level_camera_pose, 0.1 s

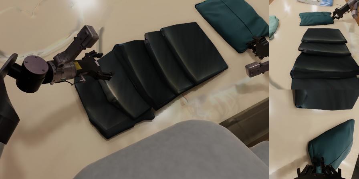R 461 871 472, -37 71 60, -37 -71 60, 10. L -97 735 327, 63 67 41, 54 0 -84, 71. Camera 908, 0 95 31, 100 0 0
R615718368463571560463429560010 L476684332563567541554500416071

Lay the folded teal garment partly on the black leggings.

R617711366455570555471430565000 L476684332562567541554500416071
